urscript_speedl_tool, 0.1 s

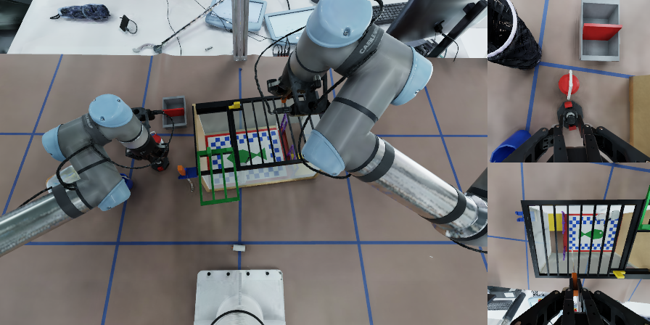R 123 513 392, -4 95 30, -99 0 -13, 12. L -299 752 296, 0 100 0, 99 0 13, 33. Camera 796, 1 94 35, 100 -1 0

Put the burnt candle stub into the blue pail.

speedl(in_tool([0.000, 0.000, 0.000, 0.00, 0.00, 0.00]), a=5) # right
rq_move(255) # right
speedl(in_tool([0.004, 0.003, 0.004, 0.00, 0.00, 0.00]), a=5) # left
rq_move(161) # left
